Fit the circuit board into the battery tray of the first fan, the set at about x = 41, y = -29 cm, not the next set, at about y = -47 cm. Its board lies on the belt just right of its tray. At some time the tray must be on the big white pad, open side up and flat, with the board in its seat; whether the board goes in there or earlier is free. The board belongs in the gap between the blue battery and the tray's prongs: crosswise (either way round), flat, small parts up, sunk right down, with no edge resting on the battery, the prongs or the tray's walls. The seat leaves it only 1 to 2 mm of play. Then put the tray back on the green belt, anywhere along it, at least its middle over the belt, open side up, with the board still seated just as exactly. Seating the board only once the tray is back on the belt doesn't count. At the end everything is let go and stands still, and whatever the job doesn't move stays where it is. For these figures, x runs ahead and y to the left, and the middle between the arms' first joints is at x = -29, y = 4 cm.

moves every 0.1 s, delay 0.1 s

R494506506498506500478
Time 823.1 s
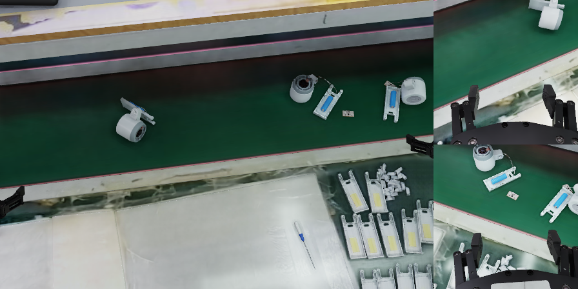C565 R611707351459557571587500550070e634706234 L399706321521557579596501474070e408707205

R488513512496511500479
R478516516496513501486
R476516518496515501500
R475518518495515501500
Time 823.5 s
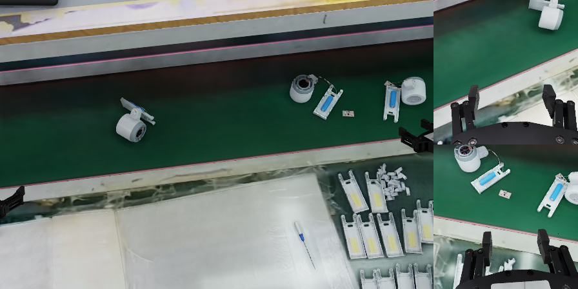C565 R607713356471561574594503534049e630711239 L399706321521557579596501474070e408707205

R479523518493518499500e501492521
R475527519491520499500e489502531
R472528521490521500500e472515540
R470530522490523500500e458522546
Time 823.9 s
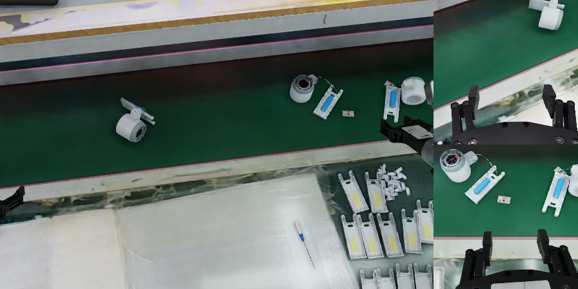C565 R601720363488565575599505512049e626711246 L399706321521557579596501474070e408707205

R467529523490523500500e451522548
R464528523491522501500e451516548
R464525523491520501500e454508545
R466521521493516501500
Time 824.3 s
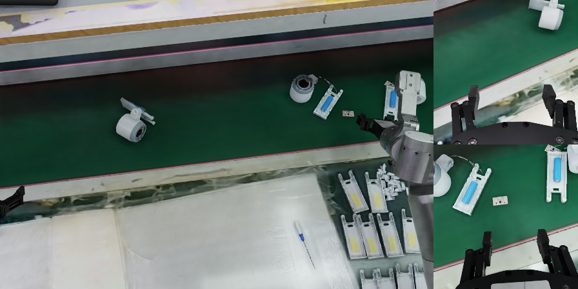C565 R590731370510574566598504481049e615714261 L399706321521557579596501474070e408707205

R475518521495516501500
R476521520494516501500e530427546
R492522521493518496500e515423550
R502513516496513495500e502448535
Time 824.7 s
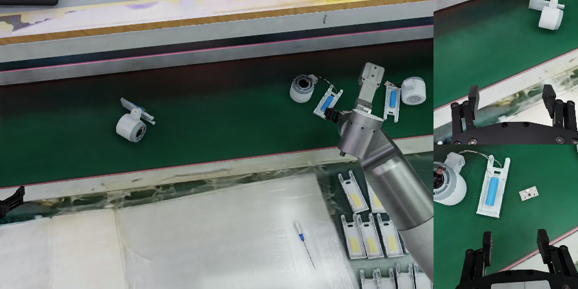C565 R579738376517579558593507463049e611704274 L399706321521557579596501474070e408707205

R501510517497513495500e483463531
R495513518496515498500
R491509513497509499500
R494508512499503499500
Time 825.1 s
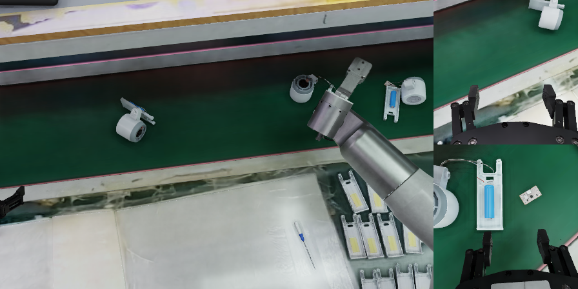C565 R577744382530582549584501446049e606689287 L399706321521557579596501474070e408707205

R496512511e486493509
R494513510e487492508
R497508509
R498507507
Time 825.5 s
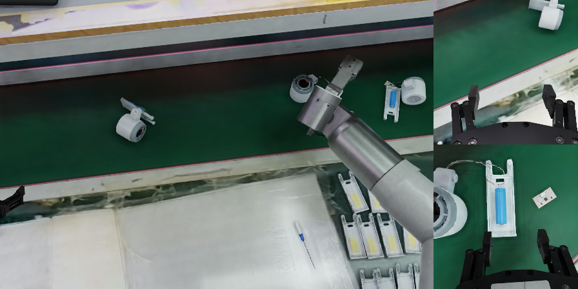C565 R575748387532582548583500445049e599687290 L399706321521557579596501474070e408707205

R498506506
R498505505
R497505504
R498505504e494493504
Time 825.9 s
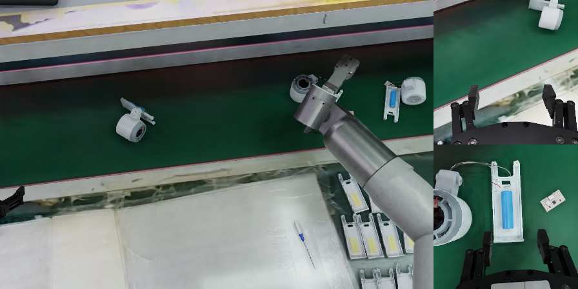C565 R574751389532582548583500445049e596687291 L399706321521557579596501474070e408707205

R498505505e493492505
R501501505
hold
hold
